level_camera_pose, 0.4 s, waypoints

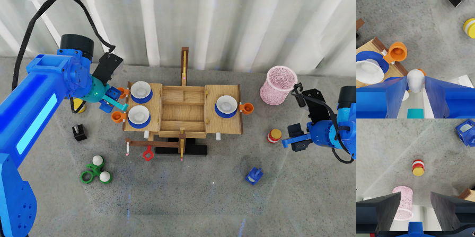R 309 653 269, -11 91 41, -97 0 -25, 48. L -175 656 365, 19 93 31, -85 0 53, 27. Camera 802, 1 91 42, 100 -1 0
R577663317489591541403500475048 L456664341519593531415500553027

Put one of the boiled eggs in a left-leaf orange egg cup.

R577663317489591541403500475049 L460667351517594529414500552022
